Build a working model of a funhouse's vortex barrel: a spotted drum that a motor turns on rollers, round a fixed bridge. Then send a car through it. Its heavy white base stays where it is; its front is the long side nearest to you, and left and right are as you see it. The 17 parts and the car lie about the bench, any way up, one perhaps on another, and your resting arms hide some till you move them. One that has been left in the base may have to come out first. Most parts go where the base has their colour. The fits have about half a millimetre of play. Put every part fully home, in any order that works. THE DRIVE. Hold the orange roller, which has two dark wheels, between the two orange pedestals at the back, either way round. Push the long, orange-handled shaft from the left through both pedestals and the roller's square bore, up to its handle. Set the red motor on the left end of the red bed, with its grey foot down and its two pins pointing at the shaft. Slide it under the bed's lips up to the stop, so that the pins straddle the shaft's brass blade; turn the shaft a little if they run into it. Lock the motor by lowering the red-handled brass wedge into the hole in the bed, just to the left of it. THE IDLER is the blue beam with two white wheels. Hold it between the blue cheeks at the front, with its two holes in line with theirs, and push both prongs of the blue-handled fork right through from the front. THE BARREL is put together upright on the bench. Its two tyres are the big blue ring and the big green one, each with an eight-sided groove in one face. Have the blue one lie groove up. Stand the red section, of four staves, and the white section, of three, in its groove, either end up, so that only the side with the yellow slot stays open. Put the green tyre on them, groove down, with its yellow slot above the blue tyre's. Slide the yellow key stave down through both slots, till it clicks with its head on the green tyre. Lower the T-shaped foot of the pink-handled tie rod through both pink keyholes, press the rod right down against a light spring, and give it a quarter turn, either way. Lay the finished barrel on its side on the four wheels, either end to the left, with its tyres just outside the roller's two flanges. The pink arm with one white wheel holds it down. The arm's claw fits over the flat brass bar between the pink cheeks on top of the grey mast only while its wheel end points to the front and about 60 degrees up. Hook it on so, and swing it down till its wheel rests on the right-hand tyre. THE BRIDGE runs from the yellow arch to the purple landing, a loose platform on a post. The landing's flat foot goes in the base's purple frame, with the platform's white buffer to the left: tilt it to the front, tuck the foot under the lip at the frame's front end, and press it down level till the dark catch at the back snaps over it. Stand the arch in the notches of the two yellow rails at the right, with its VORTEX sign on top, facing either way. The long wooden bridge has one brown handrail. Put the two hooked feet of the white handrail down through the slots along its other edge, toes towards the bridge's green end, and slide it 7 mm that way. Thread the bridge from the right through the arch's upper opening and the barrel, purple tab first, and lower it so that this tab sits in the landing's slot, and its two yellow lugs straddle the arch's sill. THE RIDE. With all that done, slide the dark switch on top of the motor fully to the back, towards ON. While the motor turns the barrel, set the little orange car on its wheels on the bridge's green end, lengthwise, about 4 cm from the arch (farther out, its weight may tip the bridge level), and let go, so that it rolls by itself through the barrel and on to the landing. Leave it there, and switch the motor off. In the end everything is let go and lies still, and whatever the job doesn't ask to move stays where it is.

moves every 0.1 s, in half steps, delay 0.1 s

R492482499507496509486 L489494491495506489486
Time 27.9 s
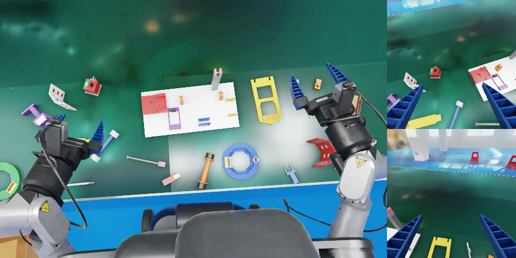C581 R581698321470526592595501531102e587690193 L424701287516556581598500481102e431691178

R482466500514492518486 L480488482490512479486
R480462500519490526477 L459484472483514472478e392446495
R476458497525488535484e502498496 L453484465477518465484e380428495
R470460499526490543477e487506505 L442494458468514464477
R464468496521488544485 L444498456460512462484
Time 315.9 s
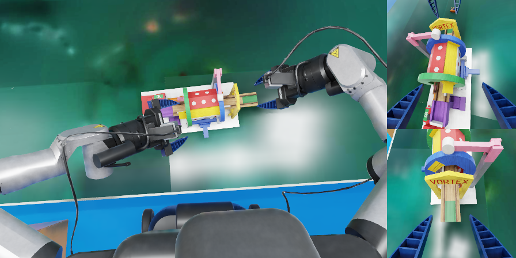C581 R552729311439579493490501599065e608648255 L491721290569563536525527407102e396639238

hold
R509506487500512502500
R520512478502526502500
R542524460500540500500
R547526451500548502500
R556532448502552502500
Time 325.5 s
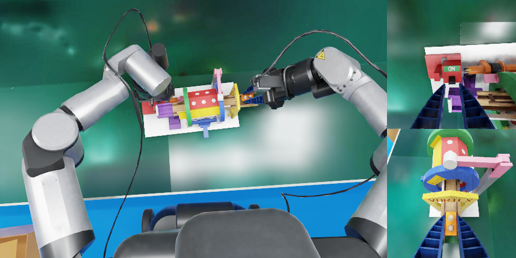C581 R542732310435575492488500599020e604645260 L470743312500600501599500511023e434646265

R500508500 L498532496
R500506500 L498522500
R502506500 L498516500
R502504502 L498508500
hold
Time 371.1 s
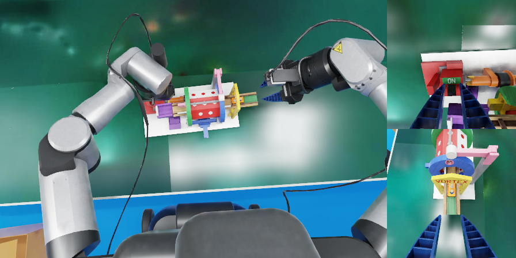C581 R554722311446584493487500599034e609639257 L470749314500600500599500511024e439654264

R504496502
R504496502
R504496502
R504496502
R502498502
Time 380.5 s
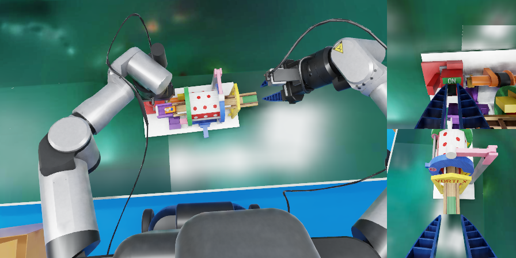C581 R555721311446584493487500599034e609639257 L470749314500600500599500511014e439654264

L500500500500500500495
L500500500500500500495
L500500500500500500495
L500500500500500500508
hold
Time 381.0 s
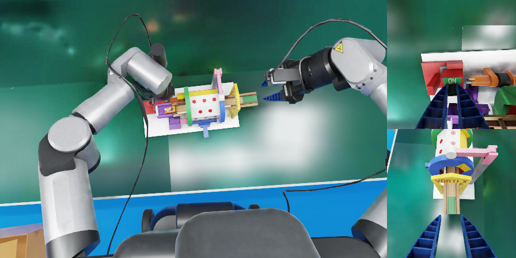C581 R555721311446584493487500599034e609639257 L470749314500600500599500511014e439654264

hold
hold
L500500498
L500500496
L501500494
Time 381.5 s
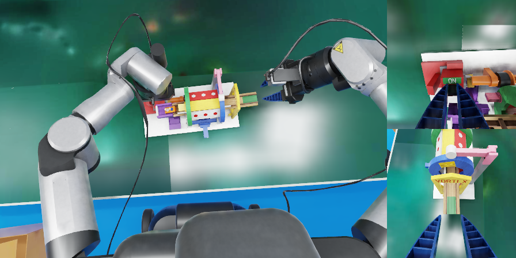C581 R555721311446584493487500599034e609639257 L470749314500600500599500511014e438654263

L501500490
L503500490
L503500490
L503500490
L503500490
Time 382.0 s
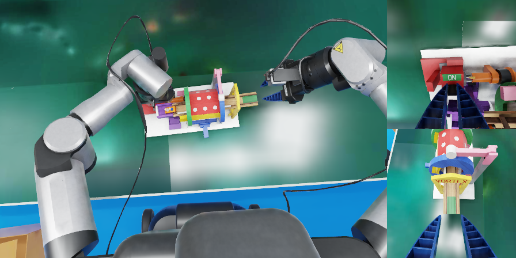C581 R555721311446584493487500599034e609639257 L470749312500600500599500511014e437654263

L503500490
L503498492
L503498494
L500500500
hold
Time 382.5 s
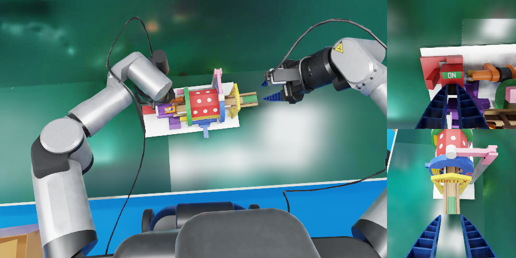C581 R555721311446584493487500599034e609639257 L470749311500600501599500511014e435653263

hold
hold
L502500498500500500514
L502500498500500500510
hold
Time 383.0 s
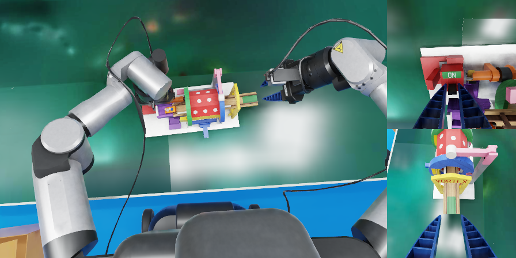C581 R555721311446584493487500599034e609639257 L470749311500600500599500511025e435653263

hold
L500500502
L502500502
hold
hold
hold
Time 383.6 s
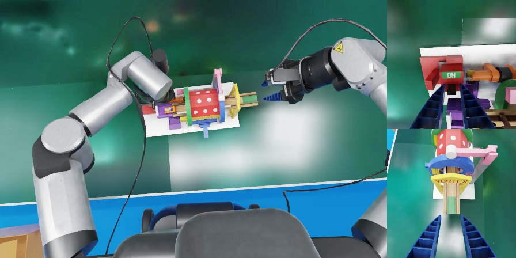C581 R555721311446584493487500599034e609638258 L470749311500600500599500511024e435653263

hold
R483482492500500496500 L502488502
R463466486501500494500 L500476502
R434456481503496492500 L498462504
R420456478503494488500 L493454505
R398462475503492488500 L482444514503500494500
R384474478503492486500 L472438521503500488500
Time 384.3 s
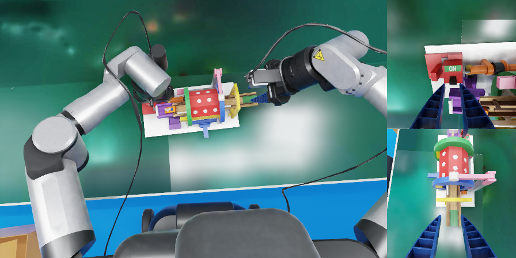C581 R539712308454589495488500599034e605633261 L469740311502600500599498510024e431649263

R368490476501490486500 L450434531504498482500
R366498478501490486500e406514554 L442432538502498478500
R368506478502490484500e392516551 L436438539502496478500
R365506480501492486500 L436444537502496480500e469494485
R375516485503492486500 L445454530502498484500e481498490
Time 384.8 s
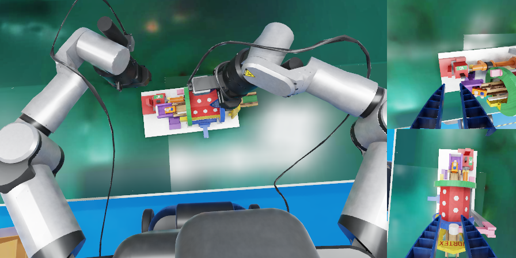C581 R507711304467594494483500598034e583634272 L455724320519598502598481510024e421643260

R385528488502492484500 L459464526504496484500
R409544490501494486500 L478480514501496492500
R428554496501496488500 L489494505
R458558498499500492500
R474556497
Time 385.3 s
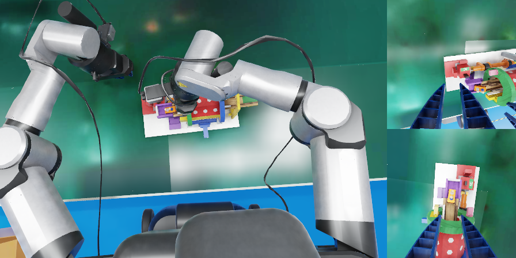C581 R486722303477597495479500598034e558637275 L449719323525597503596475511024e419642259

R488550499
R495544493
R497524494
R497510492
R497504494
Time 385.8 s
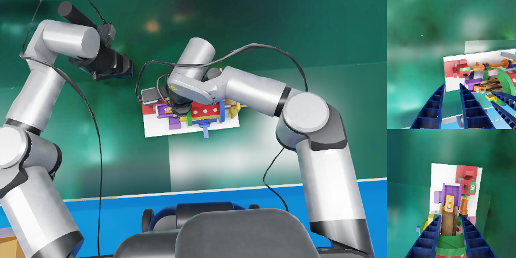C581 R485729304478597495480500598034e552642274 L449719324525597503596475511024e419642259

R497504494
R497504494
R497504494
R497504494
R499504494
R498504496
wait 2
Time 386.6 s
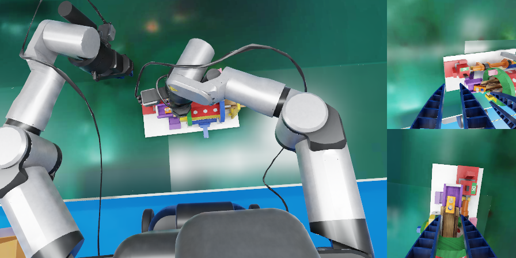C581 R484729303478597495479501598034e552642274 L449719324525597503596475511024e419642259

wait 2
R500504500
R498506500
R498510498502502498500
R496514498502504498500
R494516495500504498500
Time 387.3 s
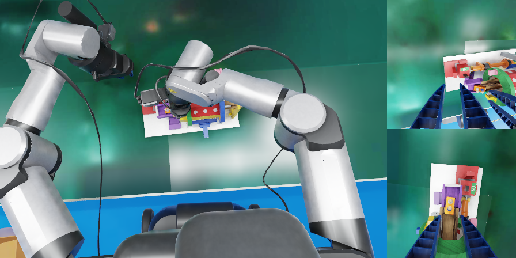C581 R484731303479598496481500598034e551643274 L449719324525597503596475511024e419642259

R496514498500504500500
R496514498502504500500
R498514498502506498500
R496514496
R494514495500504500500
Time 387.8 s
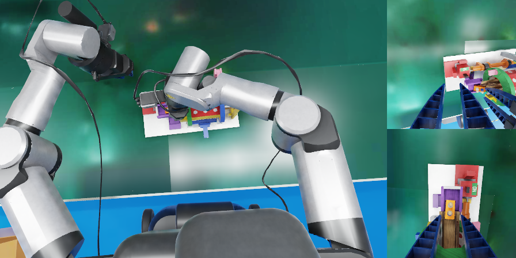C581 R483735302479598498485499599034e550644273 L449719324525597503596475511024e419642259

R496512498
R498512498500502498500
R498512500500504498500
R496512500
R498512500
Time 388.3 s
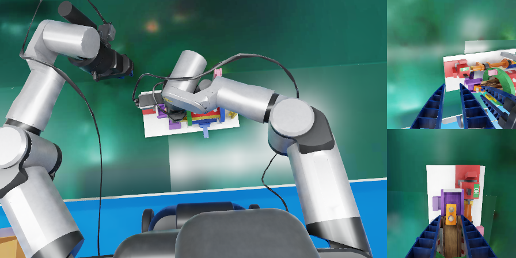C581 R482738302480598499488499599034e548646272 L449719324525597503596475511024e419642259

R498512500
R498512500
R498510498
R498508498
R498504500
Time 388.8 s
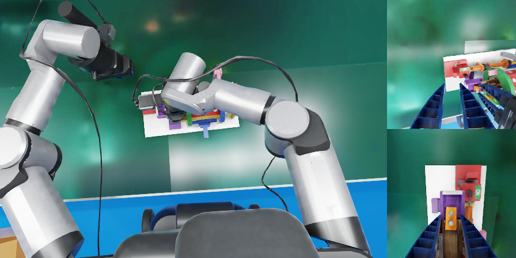C581 R482741302480598499488499599034e547647271 L449719324525597503596475511024e419642259

hold
hold
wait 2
R500500500500500500494
R500500500500500500494
R500500500500500500488
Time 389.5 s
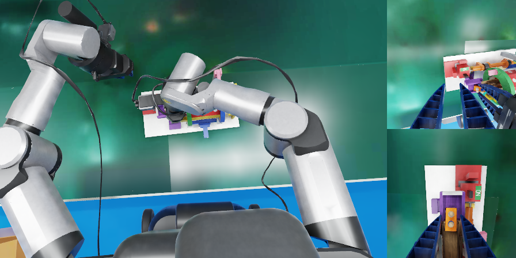C581 R481741302480598499488499599031e546647271 L449719324525597503596475511024e419642259

R500500500500500500488
R500500500500500500488
R500500500500500500489
R500500500500500500494
R500500500500500500494
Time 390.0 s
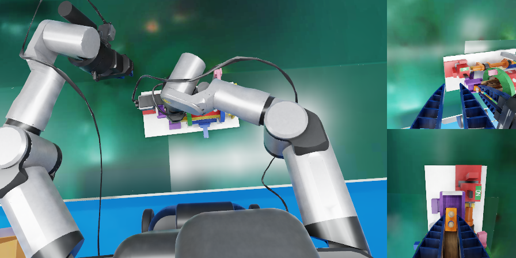C581 R481741302480598499488499599020e546647271 L449719324525597503596475511024e419642259

R500500500500500500494
R500500500500500500504
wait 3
R500500502
hold
R500500500
hold
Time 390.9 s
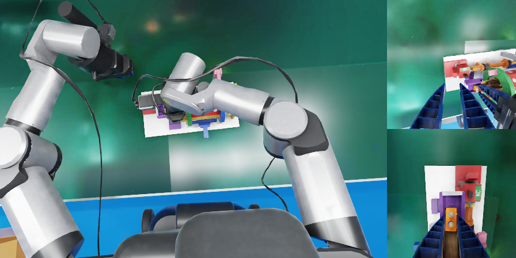C581 R481741302480598499488499599020e546648271 L449719324525597503596475511024e419642259

R500498500
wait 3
R500496500
R502496502
R502496504
R501496506
R501498508
R501498508
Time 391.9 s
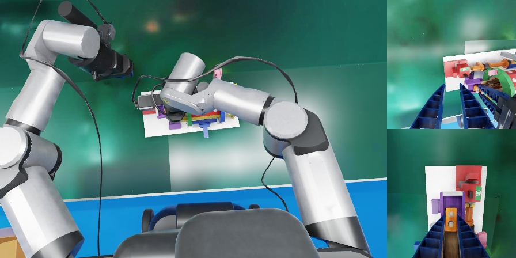C581 R482741303480598499488499599020e546647271 L449719324525597503596475511024e419642259

R498498504
R498496502
R498496500
hold
hold
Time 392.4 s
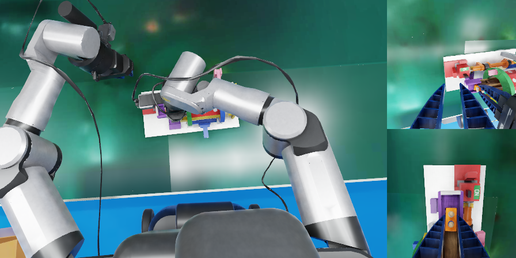C581 R481741303480598499488499599020e546647271 L449719324525597503596475511024e419642259

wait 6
R500486502
R498472502
R496446502
R496426500
R504406500502500504500
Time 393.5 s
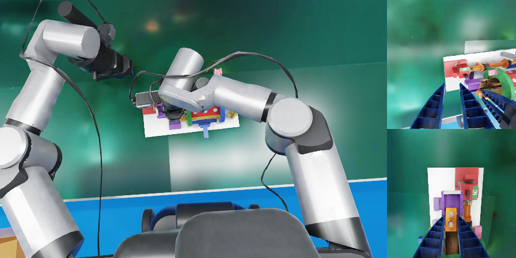C581 R480731302480598498488500599020e550642273 L449719324525597503596475511024e419642259

R514398499501500506500
R544404505499498510500
R564414505499498512500
R597442512501502514500
R614466510498500516500
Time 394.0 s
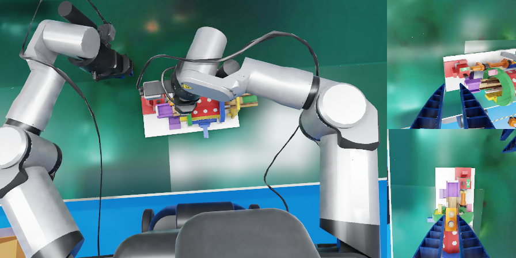C581 R490709302472596497487499599020e566632276 L449719324525597503596475511024e419642259

R631490516496502516500
R633498520496504518500
R637504518496504520500 L515514490500500504500
R635506520496504520500 L532528481499500510500
R630518522496504516500 L548544469498502518500
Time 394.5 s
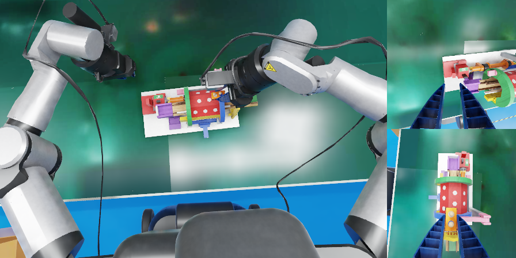C581 R525706306455589494486500599020e599632266 L453721322522598503597478512024e421643260

R628530524497506514500 L558554464498504522500
R605552519497506512500 L564556461498504522500
R585568517497506508500 L562554462498502522500
R543580509497504506500 L551544469498504518500
R512584503 L543536474499504514500e541528508
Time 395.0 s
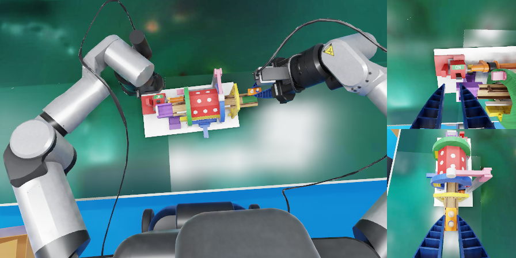C581 R549718311446584495488499599020e609639258 L468735313503600501599497512024e428647262

R485576494 L519518488499502508500e522520502
R479566494e477546504 L509508493
R477546492e482538502
R481530494
R490516499
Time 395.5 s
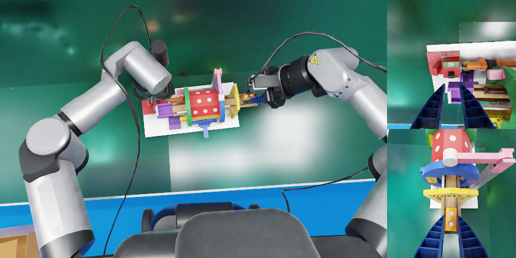C581 R545731310446584494488500599020e606647258 L471737311500600501599500511024e432650263

R496508498
R498506498
R498506498
R498504498
R498504498
R498506498
R500506498
R498504498
R498504496
R498504496
R500506498
R502506498
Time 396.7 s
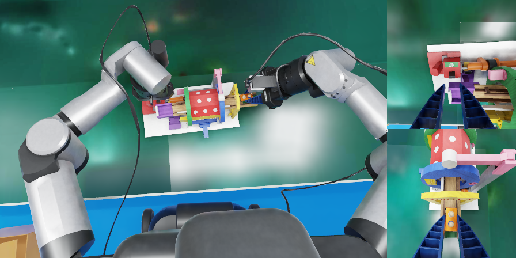C581 R544732310446584494488500599020e605648258 L470737311500600501599500511024e432650263

R502504498
R500504498
R500504498
R500504498
R500504498
R500504498
R500504498
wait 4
R500502500 L500504500
L500508500
R500504498 L500510500
L504510500
L504510498
R498502500 L504510498
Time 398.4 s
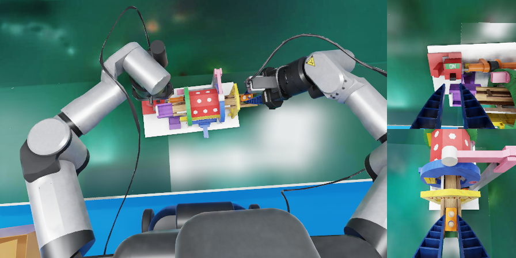C581 R544733310446584494488500599020e605648258 L470738312500600501599500511024e432651263

L502512498
R500502500 L502512498
R502502500 L502512498
R500504500 L502512498
L502512498
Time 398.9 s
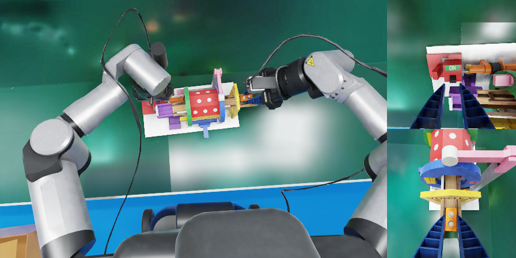C581 R544733310446584494488500599020e605649258 L470741312500600501599500511024e433652263

R500502500 L502512498
R502502500 L504512500
R500504500 L504512498
L502512498
R500502498 L502512498
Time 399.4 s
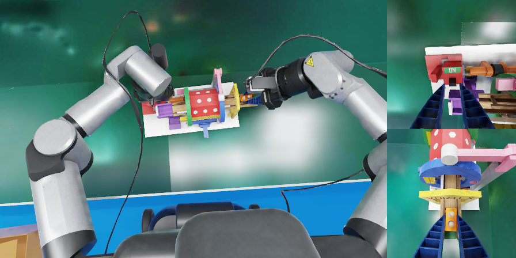C581 R544734310446584494488500599020e604649258 L470743312500600501599500511024e434653262

R502502498 L502512498
R502502500 L504512498
R500502500 L502512498
R500502500 L502512498
R500502500 L502512498
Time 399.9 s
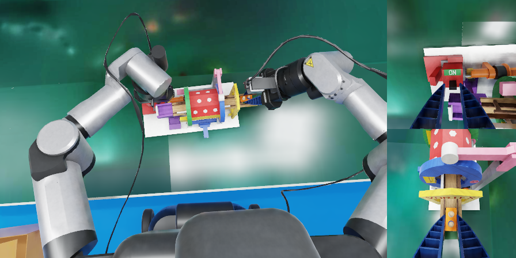C581 R544734310446584494488500599020e604649258 L470746312500600501599500511024e435654262

R500504500 L504510498
L504510498
R500502498 L502512500
R502502500 L502514498
R502502500 L502512498
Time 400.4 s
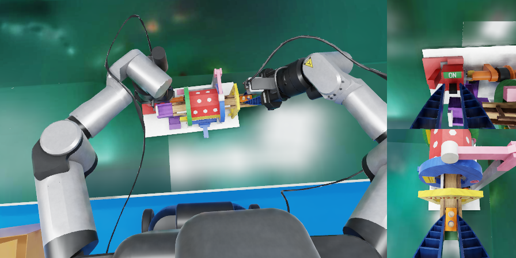C581 R544735310446584494488500599020e604650258 L470748312500600501599500511024e435656262

L502506498
hold
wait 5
L502500500500500500495
L502500500500500500495
L502500500500500500495
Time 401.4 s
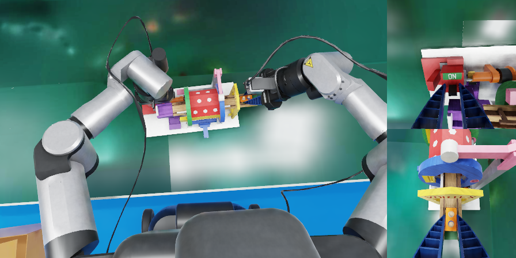C581 R544735310446584494488500599020e604650258 L470749311500600500599500511021e436656262

L500500500500500500495
L500500500500500500495
L500500500500500500495
L500500502500500500495
L500500502500498500495
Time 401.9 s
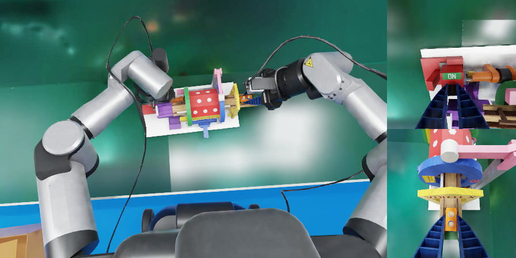C581 R544735310446584494488500599020e604650258 L470749311500600500599500511014e436656262

L500500500500498500495
L500500500500500500495
L500500500500500500508
hold
hold
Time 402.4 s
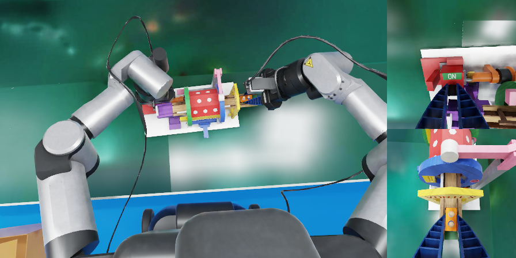C581 R544735310446584494488500599020e604650258 L470749312500600500599500511014e436656262

hold
L500500502
L500500504
L499500506
L499500508
L499500508
L499500508
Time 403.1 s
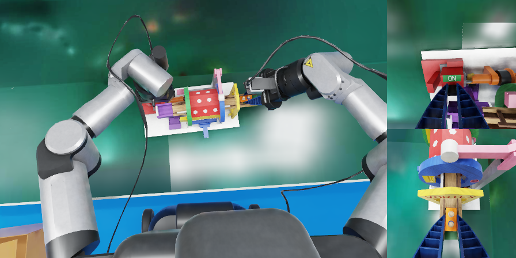C581 R544735310446584494488500599020e604650258 L470749313499600501599501511014e438656262

L499500508
L499500508
L499500506
L499500508
L499498506
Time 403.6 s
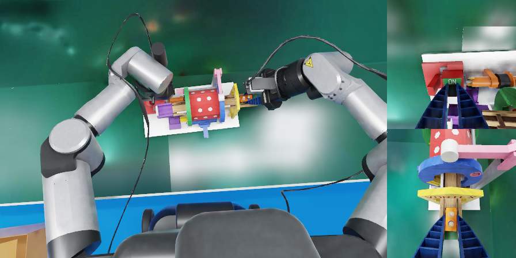C581 R544735310446584494488500599020e604650258 L470749314499600500599501511014e439656263

hold
hold
hold
L500498502500500500514
L500498502500500500510
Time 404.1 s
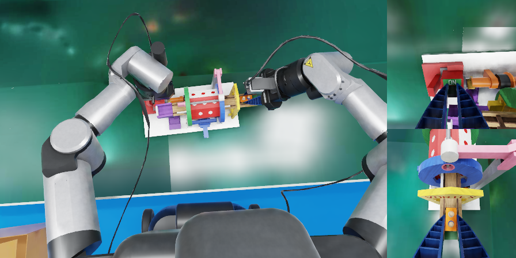C581 R544735310446584494488500599020e604650258 L470749315499600500599501511019e440656263

hold
hold
L502498496
L501500492
L499500494
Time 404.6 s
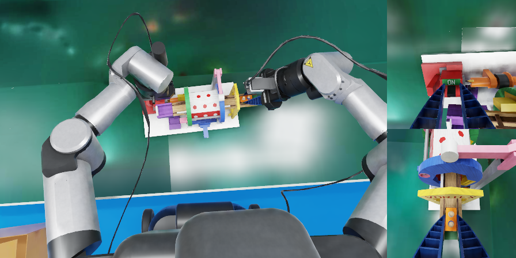C581 R544735310446584494488500599020e604650258 L471749314500600500599500511024e440656263

L494502495
L496502498
L494502499
L496502498
L496502498
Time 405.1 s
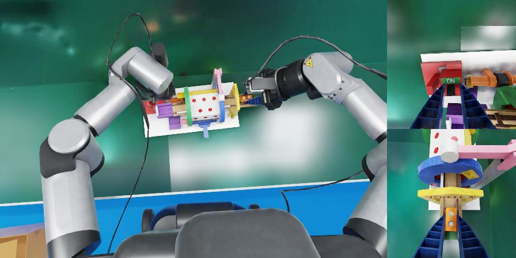C581 R544735310446584494488500599020e604650258 L470749314500600500599500511024e439656263

L496502498
L496502498
L496502498
L496502500
L496502500
